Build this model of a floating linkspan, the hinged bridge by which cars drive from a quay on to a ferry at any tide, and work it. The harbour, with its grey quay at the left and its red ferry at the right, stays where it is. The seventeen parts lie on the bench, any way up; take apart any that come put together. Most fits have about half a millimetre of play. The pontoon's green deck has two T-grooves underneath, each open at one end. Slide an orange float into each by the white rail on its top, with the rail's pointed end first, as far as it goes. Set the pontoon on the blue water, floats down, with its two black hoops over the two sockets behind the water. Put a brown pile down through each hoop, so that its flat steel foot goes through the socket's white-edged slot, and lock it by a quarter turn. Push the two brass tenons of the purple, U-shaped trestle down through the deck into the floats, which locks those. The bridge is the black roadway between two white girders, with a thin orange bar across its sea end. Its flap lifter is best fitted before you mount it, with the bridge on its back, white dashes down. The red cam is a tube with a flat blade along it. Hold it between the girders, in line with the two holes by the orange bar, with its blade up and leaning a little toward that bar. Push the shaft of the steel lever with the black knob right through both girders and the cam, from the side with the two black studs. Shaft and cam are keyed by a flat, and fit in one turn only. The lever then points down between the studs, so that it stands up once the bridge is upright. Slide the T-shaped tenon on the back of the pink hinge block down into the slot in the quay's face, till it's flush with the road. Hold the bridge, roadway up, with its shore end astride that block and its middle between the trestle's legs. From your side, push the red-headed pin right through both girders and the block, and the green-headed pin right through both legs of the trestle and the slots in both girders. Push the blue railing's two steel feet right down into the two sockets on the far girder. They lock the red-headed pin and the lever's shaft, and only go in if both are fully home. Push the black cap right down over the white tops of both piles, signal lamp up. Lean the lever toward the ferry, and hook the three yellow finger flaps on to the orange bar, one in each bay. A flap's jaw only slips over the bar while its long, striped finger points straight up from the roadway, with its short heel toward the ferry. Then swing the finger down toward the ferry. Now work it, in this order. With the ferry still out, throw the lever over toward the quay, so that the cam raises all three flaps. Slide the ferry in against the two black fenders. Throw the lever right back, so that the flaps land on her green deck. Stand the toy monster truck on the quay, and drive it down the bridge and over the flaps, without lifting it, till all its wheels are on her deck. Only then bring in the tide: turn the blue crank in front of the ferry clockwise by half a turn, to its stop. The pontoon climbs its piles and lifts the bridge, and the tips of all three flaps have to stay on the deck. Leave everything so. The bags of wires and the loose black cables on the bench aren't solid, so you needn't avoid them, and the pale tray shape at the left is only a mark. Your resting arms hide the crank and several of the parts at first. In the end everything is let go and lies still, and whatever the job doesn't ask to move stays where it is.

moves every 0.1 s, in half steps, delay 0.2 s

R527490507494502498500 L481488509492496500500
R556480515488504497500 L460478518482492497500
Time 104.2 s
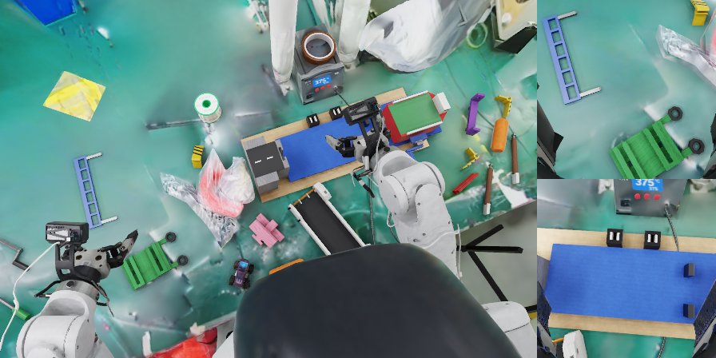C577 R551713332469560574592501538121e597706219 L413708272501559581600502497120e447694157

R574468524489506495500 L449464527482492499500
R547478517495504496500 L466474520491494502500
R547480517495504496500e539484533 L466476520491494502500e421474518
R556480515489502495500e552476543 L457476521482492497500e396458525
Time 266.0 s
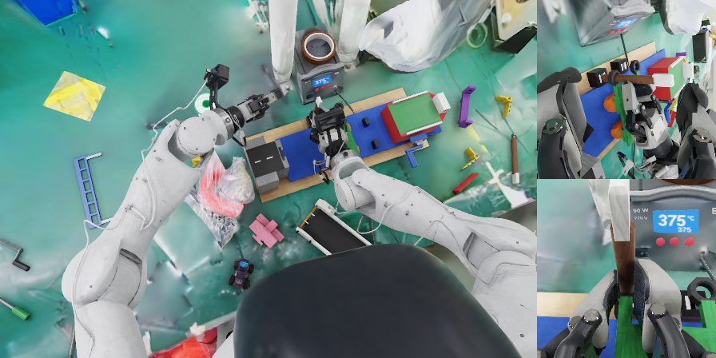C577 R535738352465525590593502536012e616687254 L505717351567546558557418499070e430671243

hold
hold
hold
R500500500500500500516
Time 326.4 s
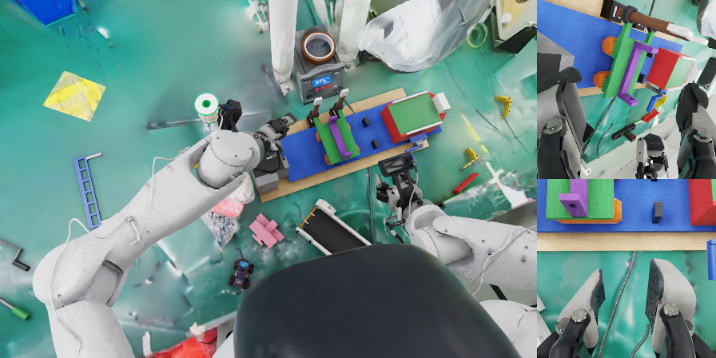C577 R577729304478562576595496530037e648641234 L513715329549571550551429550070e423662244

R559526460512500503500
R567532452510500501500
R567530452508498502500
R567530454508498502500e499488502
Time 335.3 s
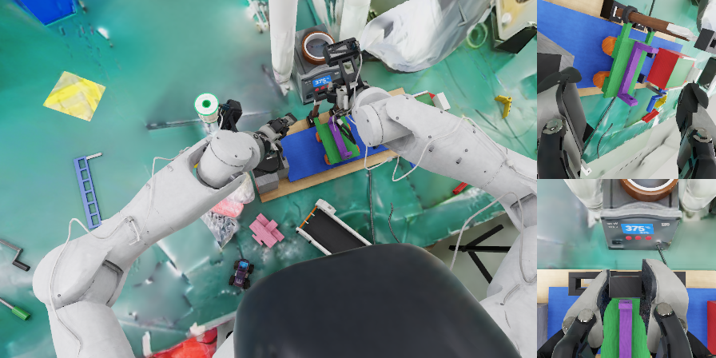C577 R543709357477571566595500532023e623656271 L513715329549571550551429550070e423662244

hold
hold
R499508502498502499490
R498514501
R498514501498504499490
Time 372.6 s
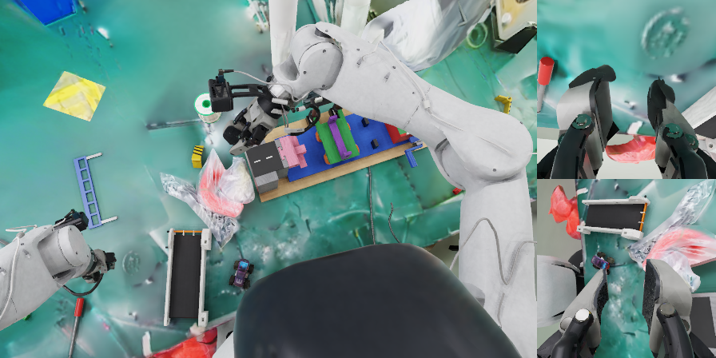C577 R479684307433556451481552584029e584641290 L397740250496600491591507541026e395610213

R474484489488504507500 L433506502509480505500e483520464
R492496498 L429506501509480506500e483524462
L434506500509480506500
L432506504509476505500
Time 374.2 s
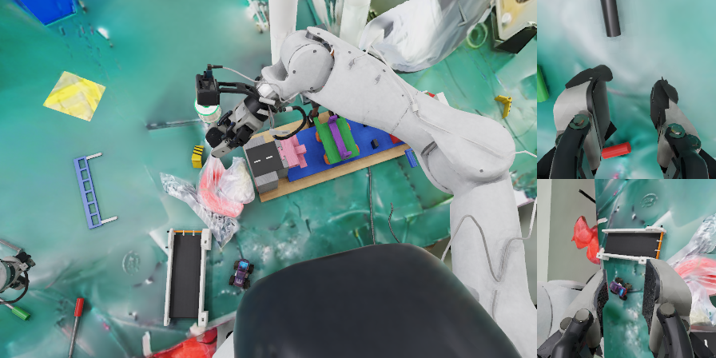C577 R473681305429548448481558579029e581644290 L346745250481598508552503585029e389625201

Re501512498 L481502503504494501500
L483502502
L487502503502496501500
L486500505
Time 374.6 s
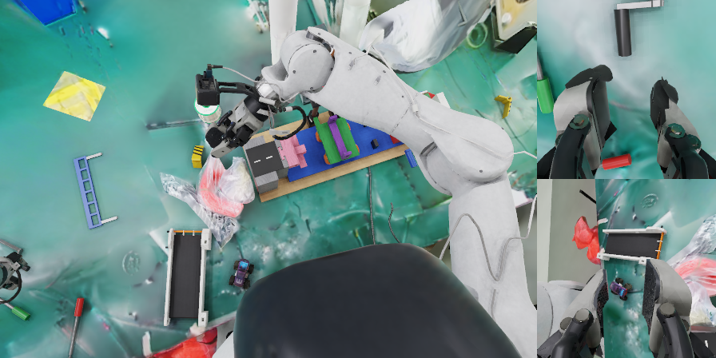C577 R473680305429547448481558579029e581645290 L342746249480598509549502587029e389626202

L486500505501496502500
L486500505
L493500504
L497500503e498506493
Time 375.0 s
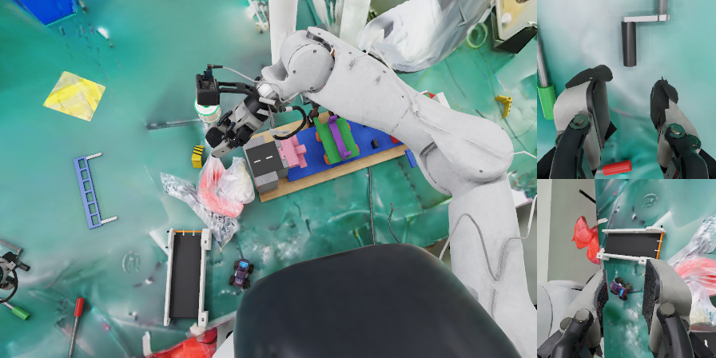C577 R473681305429547448481558579029e581645290 L339746249479597509546502589029e389627202

L501500504e498504491
hold
hold
hold
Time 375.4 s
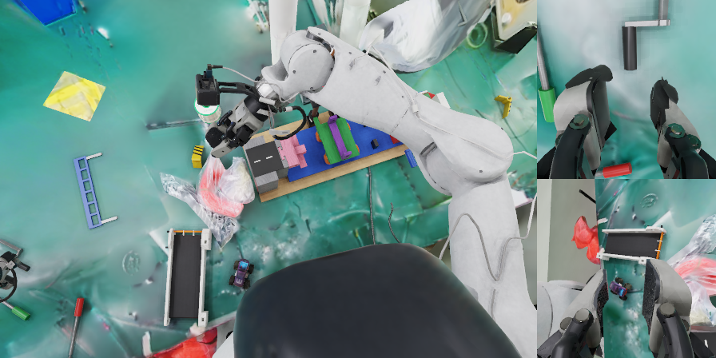C577 R473681305429547448481558579029e581646290 L339746250479597510546501589029e389628203

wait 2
L498522501502496501500
L494546500502494501500
L494552498
L492546500
L491540502
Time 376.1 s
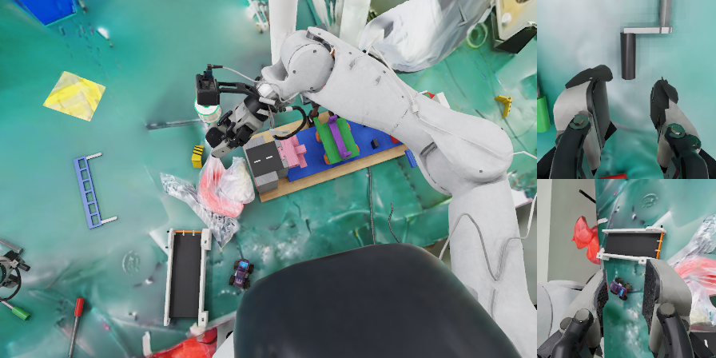C577 R473681305429547448481558579029e581646290 L338752250479597510543500590029e390632206

L491538502
L494532500
L496524499
L498512499
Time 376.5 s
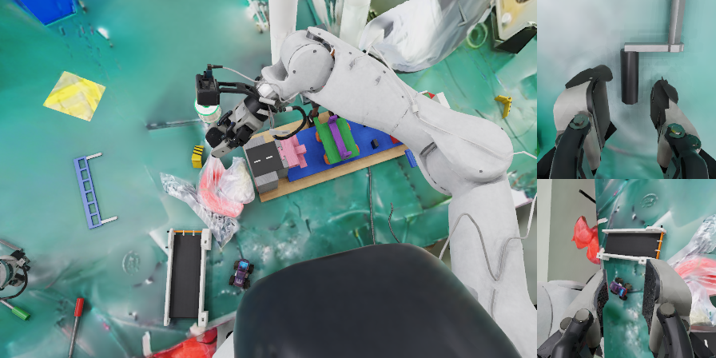C577 R473681305429547448481558579029e581646290 L336760251478597510544501590029e391638211

L500504500
L501500502502500499471
L501500502502500499471
L500500500500500500483
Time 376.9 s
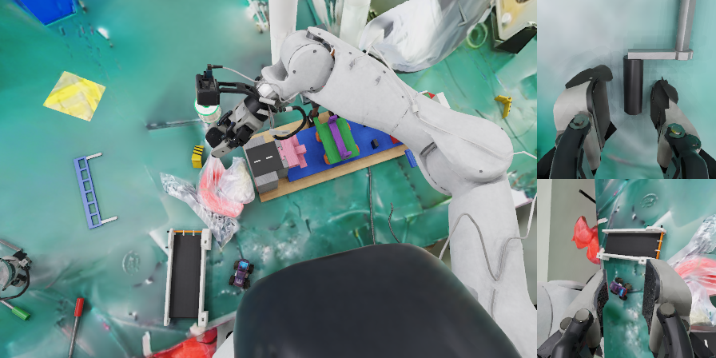C577 R473681305429547448481558579029e581646290 L336761251478597510544501590023e392640213

L500500500500500500488
L500500500500500500487
L500500500500500500487
L500486500
L500470500
L498462501
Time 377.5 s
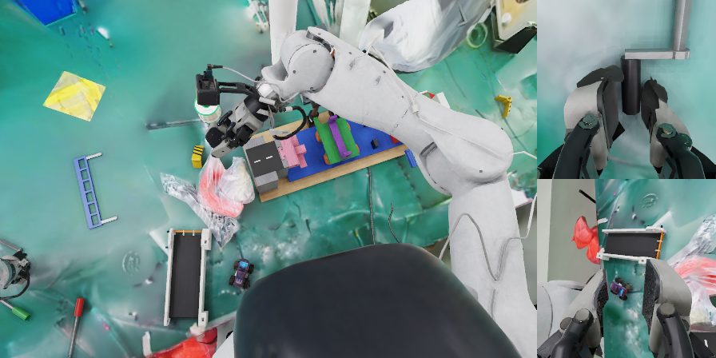C577 R473681305429547448481558579029e581646290 L336761251479597510544500590014e392640212

L499460502e490474468
L501476502e492486475
L502490507
L503498505
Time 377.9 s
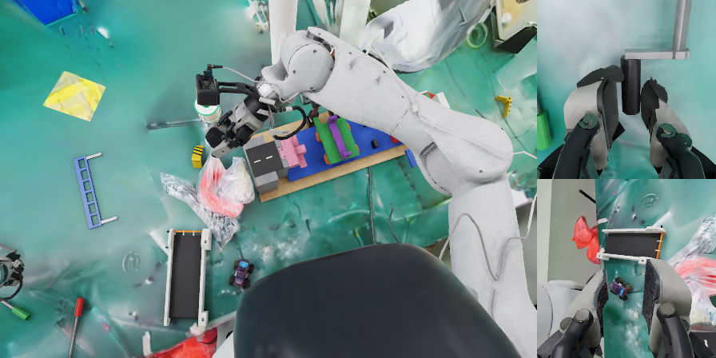C577 R473681305429547448481558579029e581646290 L335754250478597509544501590014e390635208

hold
hold
R479514486 L525490509506510502490
R457528469 L547482517512520501490
R449534459 L559480518515522500490
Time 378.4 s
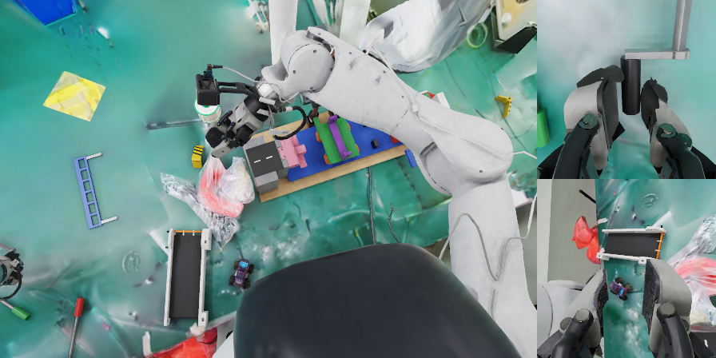C577 R472681305428548449482558580029e580646290 L337753251478597512546500589014e389634205

R451536458 L553480519515522500490
R451536460 L550482516515522500490
R451534458 L546484515515522500490
R472520474e481522495 L555482517516524500490
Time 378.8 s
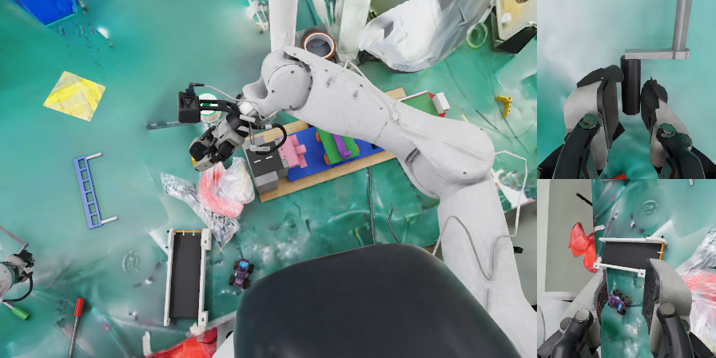C577 R463687299428548449482558580029e576649290 L346749254479595523559493581014e388630196

R492508490e495516496 L565476522518528501490
L552482516513520499490e504514441
L551480518513518499490
L559476520514522502490
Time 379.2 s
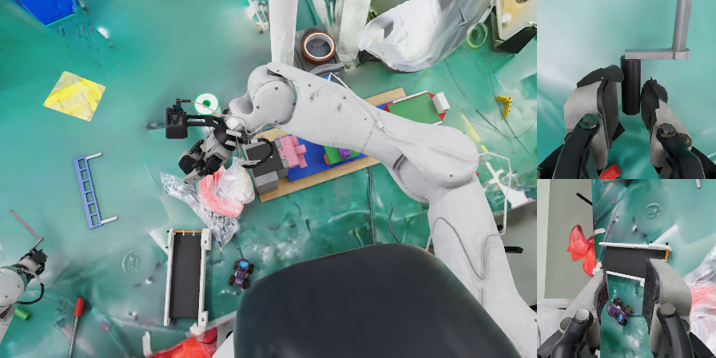C577 R458691294429548448481558579029e572652289 L358745258484592537573486566014e388630183

L566478518515520500490
L564474524516524500490
L564474524520532501490
L566472522522534502490
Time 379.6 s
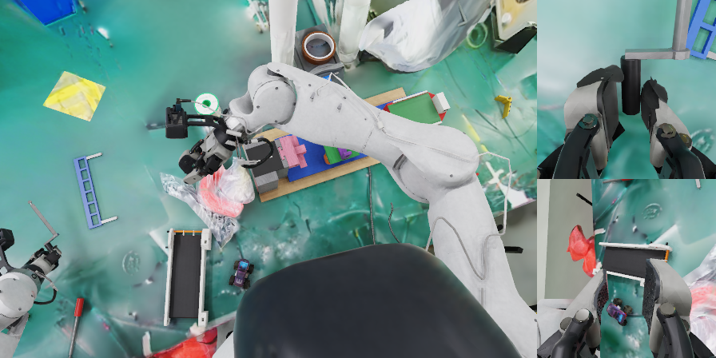C577 R458691294429548448481558579029e572652289 L367742260488588546582483554014e390633174

L568474518520532501490
L571474520516528500490
L571474521515526500490
L565474520515524500490e502492494
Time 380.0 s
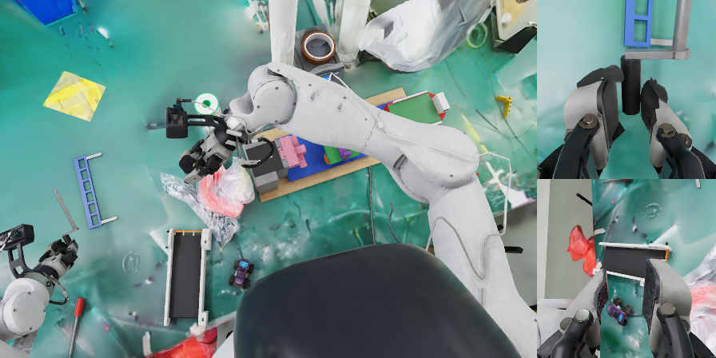C577 R458691294429548448481558579029e572652289 L382736265500580560593478528014e392635166

L564474517516526502490e501490498
L568476517518532503490
L572476518520534501490
L566476516518534501490
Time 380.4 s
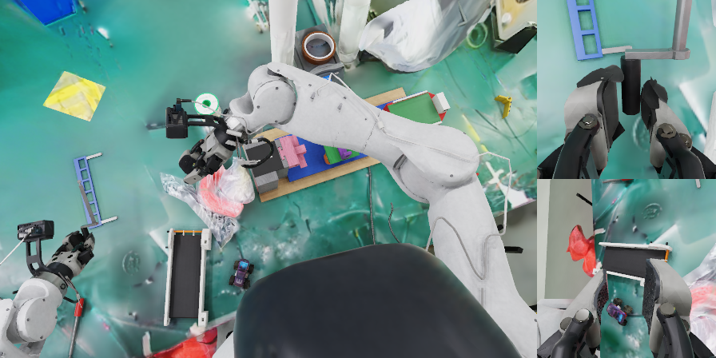C577 R458691294429548448481558579029e572652289 L396730269512572568597478506014e393635165

L569478515516530502490
L570478517514526502490
L567480514513524499490
L564478515514526502490
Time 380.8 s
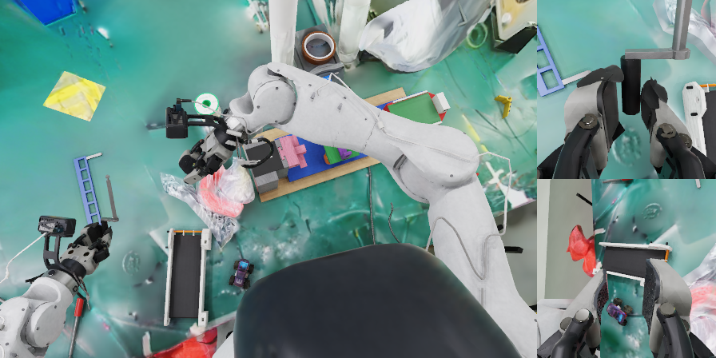C577 R458691294429548448481558579029e572652289 L409725273526563573597481483014e392634166

L566478516516528502490
L553484510510522501490
L547486509510522501490
L549482511514526502490
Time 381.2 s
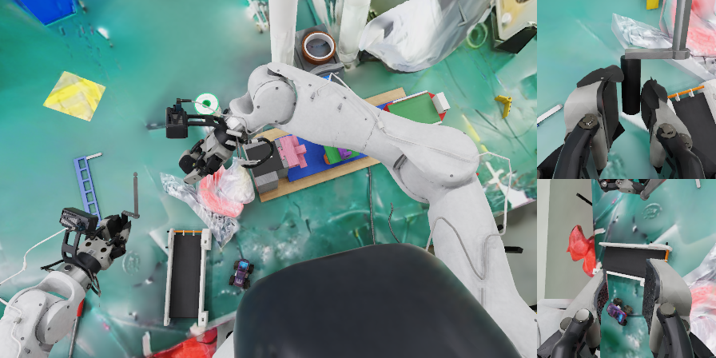C577 R458691294429548448481558579029e572652289 L420721276537557573592485465014e391634170

L541486509510520501490
L531490507508514500490
L529492506506514500490
L528492505504512499490
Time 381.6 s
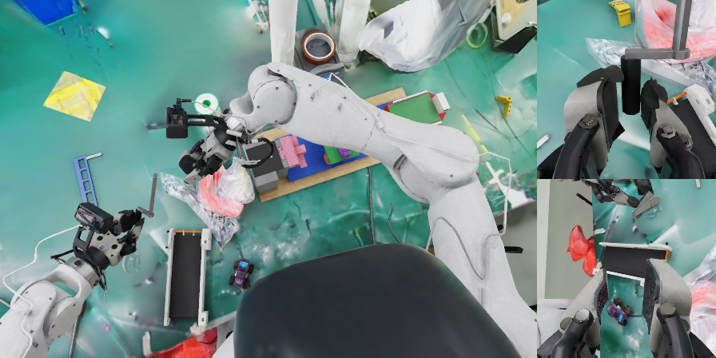C577 R458691294429548448481558579029e572652289 L428717278547551572587490451014e390633174

L522494504504508501490
L520494503504508501490
L518494503504506499490
L514496502502506499490
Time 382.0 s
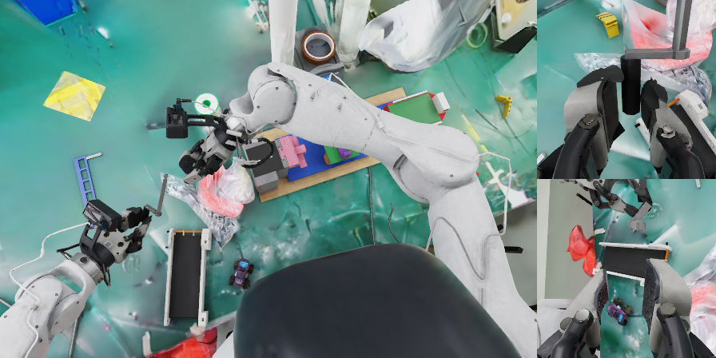C577 R458691294429548448481558579029e572652289 L433716279551549570583492445014e389632176

L515498500502506501490
L514498502
L514496502502504501490
L510498501
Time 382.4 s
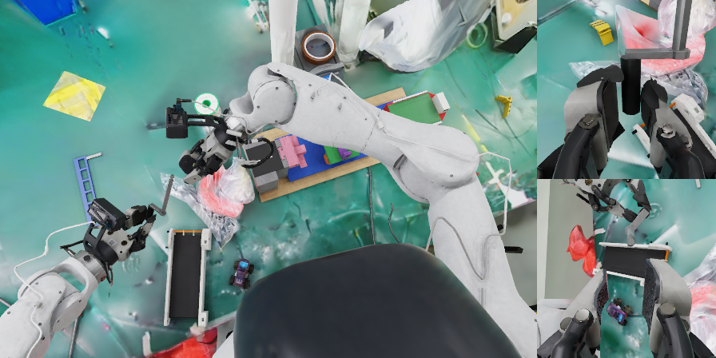C577 R458691294429548448481558579029e572652289 L435715280554548569581493442014e389632178

L504500499
hold
hold
hold
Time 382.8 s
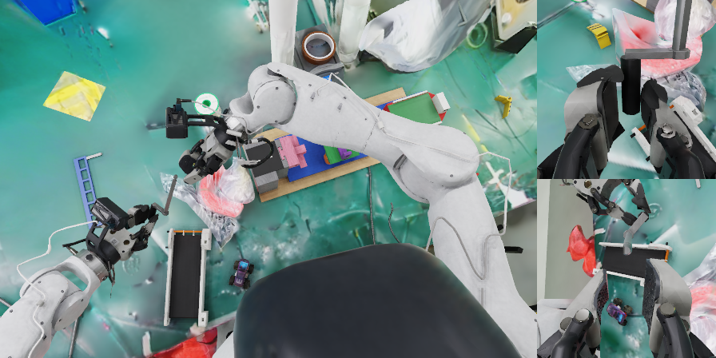C577 R458691294429548448481558579029e571652289 L436715280554548569580494441014e389632178

R486510492502500499500
R471520484
R476514483
R481516485501498498500
R480516488
R483516487
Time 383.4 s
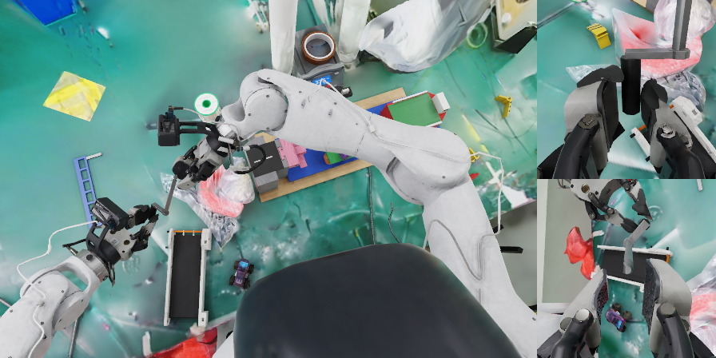C577 R454693292429549449481557580029e569653288 L436715280554548569580494441014e389632178

R486514490
R486512492
R486510490
R488510491
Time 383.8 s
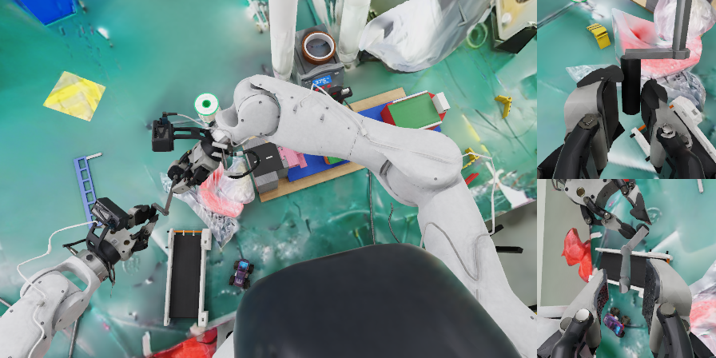C577 R450695289430549449481557580029e566654288 L436715280554548569580494441014e389632178

R493508496
R493508496
R491508494
R490510491
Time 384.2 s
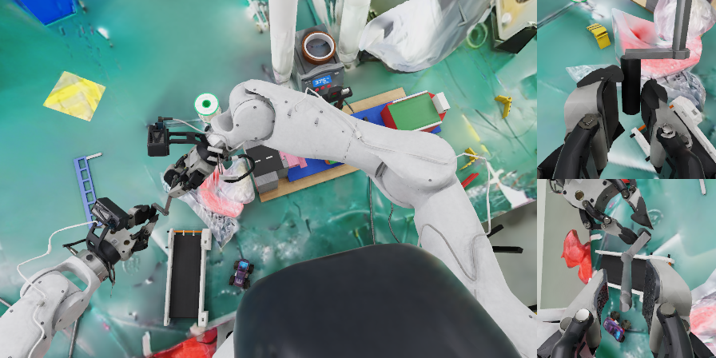C577 R449697288429549449481557580029e564654287 L436715280554548569580494441014e389632178

R495506495
R498504499
R499502502501500498472
R500502500501500498472
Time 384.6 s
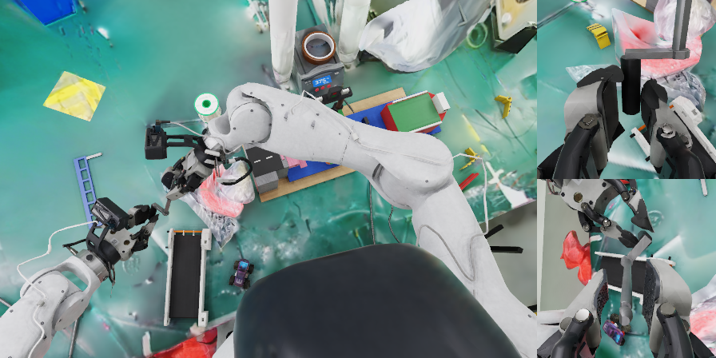C577 R448697287430549448481557580029e564655287 L436715280554548569580494441014e389632178

R498502499500500500484
R500502500500500500494
R500500500500500500494
R500500500500500500494
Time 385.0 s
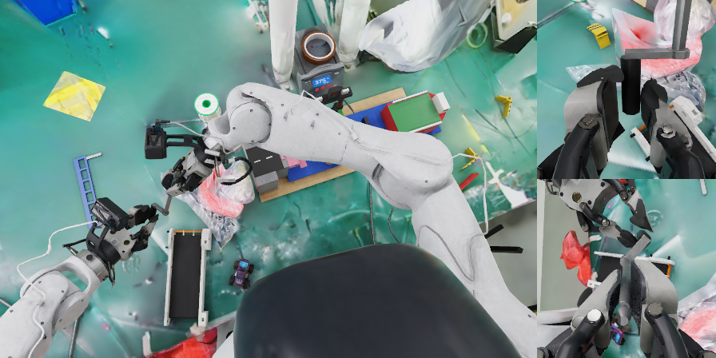C577 R448698287430549449481557580007e563655287 L436715280554548569580494441014e389632178

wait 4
L499498502500500500514
L499498502500500500514
L500500500500500500511
hold
hold
hold
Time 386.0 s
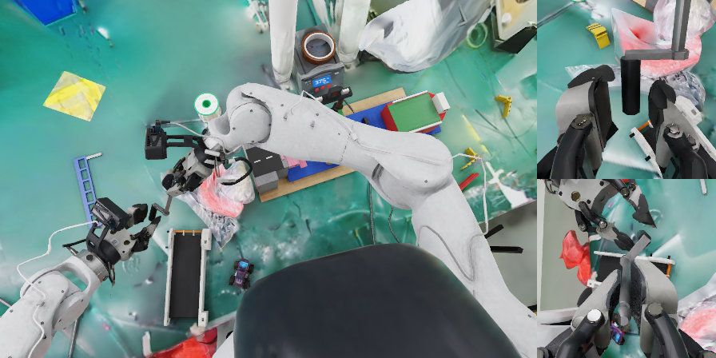C577 R448698287430549449481557580007e565655287 L436715280555548569580493441026e389632177

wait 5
R501502498499510512494 L488488484
R503504497498522522494 L475478470
R512510493496522522494 L465470459
R511508491497518520494 L465468459
R507504489498514516494 L468470466
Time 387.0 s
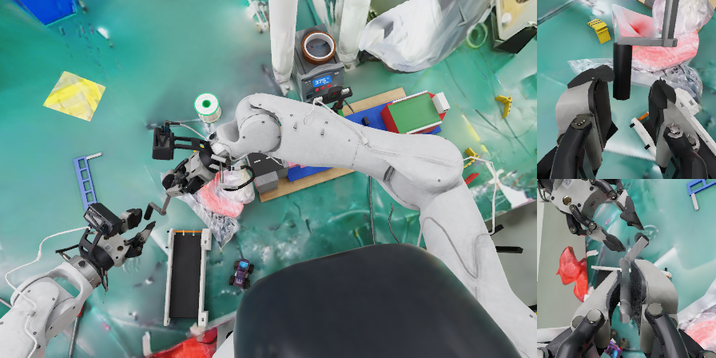C577 R448698288419540458484555582007e571659287 L433712274555548568580493440026e391634169

R506504491497508510494 L479480480
R506504493498514516494 L491492494
R506506493498522524494
R511512489497524526494
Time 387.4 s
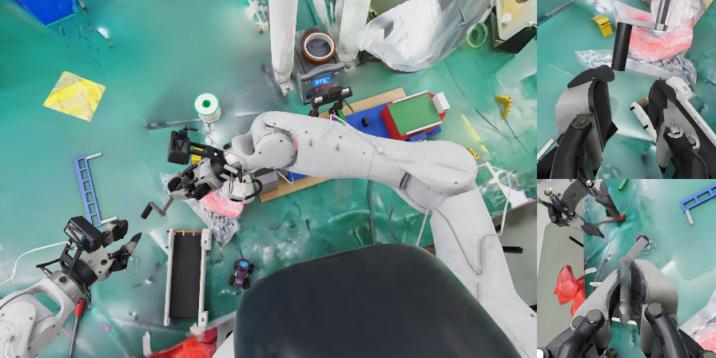C577 R448698287411530466486554583007e580665285 L428708270555547569580494441026e395636159

R509510488495524526494
R510508486495524526494
R510510486497524526494e528560458
R510510486496524528494e521560454
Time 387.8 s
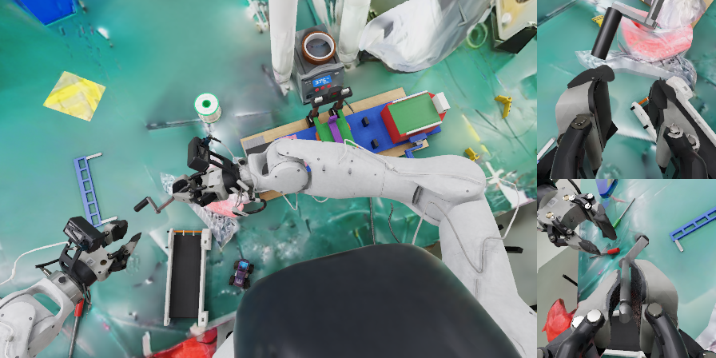C577 R450699287402511483491553584007e587674279 L428708270555547569580494441026e395636159

R509510488495524528494
R509512488495524526494
R509510490495524526494
R505508489496514515494
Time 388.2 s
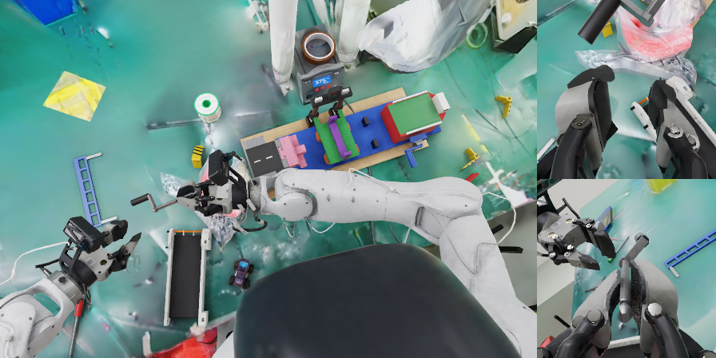C577 R451700286400493499495552585007e590683273 L428708270555547569580494441026e395636159

R505508491496514515494
R507504498498522522494
R507514489497524526494
R505514489495524528494e472548443
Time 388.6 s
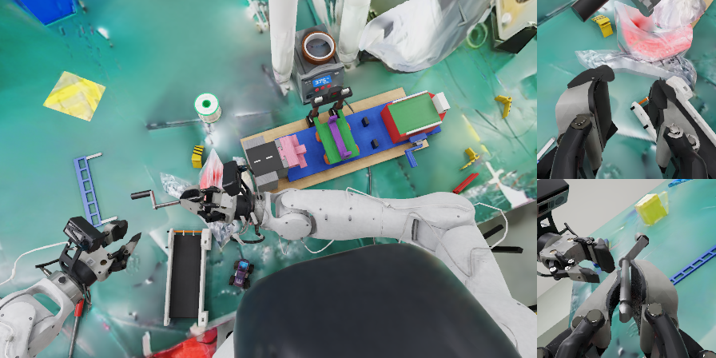C577 R453700285404476515500553585007e589691265 L428708270555547569580494441026e395636159

R502512492496514514494e482532460
R499508496497504503494
hold
hold
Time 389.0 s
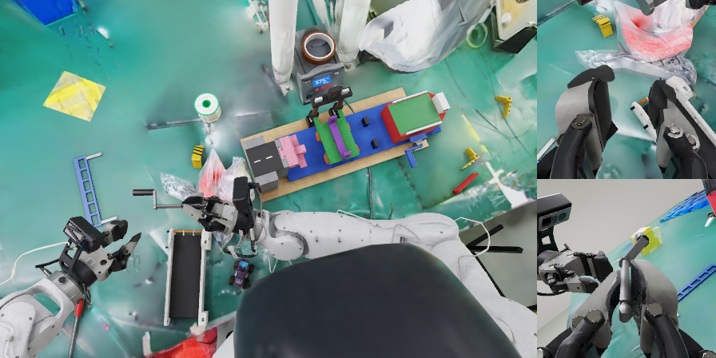C577 R454701284410465525502555584007e586696258 L428708270555547569580494441026e395636159

hold
hold
L472482496496486493500
L441464494494470486500
L429460495496464484500
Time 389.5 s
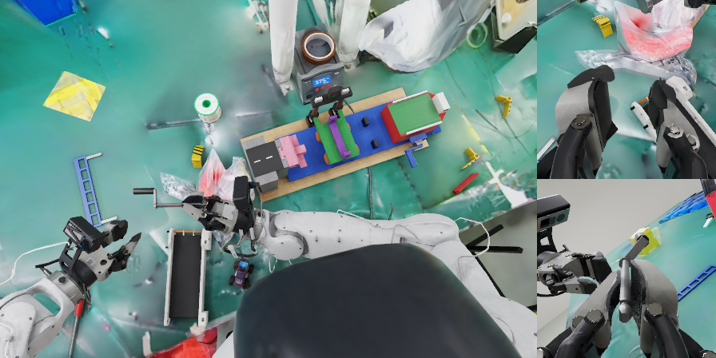C577 R454701284410465525502555584007e586697258 L427707269554548570582491444026e397636157

L436468493495466482500
L444474491496468478500
L447476490496468478500e518486474
L454482487496470476500e514484479
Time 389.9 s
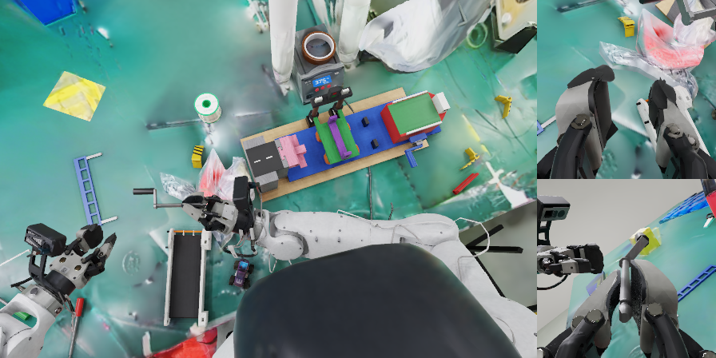C577 R454701284410465525502555584007e586697258 L414700268542544579591476465026e401637149

L464488486497472474500
L474496489498474470500
L480500490498476468500
L490506491499480466505
